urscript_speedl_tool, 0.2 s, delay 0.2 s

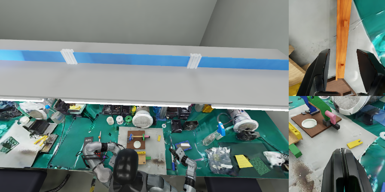R 218 934 255, -67 37 64, 69 -1 72, 0. L -175 1053 232, 0 100 1, -86 -1 51, 35. Camera 1090, 2 76 64, 100 -2 0

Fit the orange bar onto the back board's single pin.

speedl(in_tool([0.000, 0.000, 0.000, 0.00, 0.00, 0.00]), a=5) # right
rq_move(255) # right
speedl(in_tool([-0.002, -0.003, 0.012, 0.00, 0.00, 0.00]), a=5) # left
rq_move(141) # left
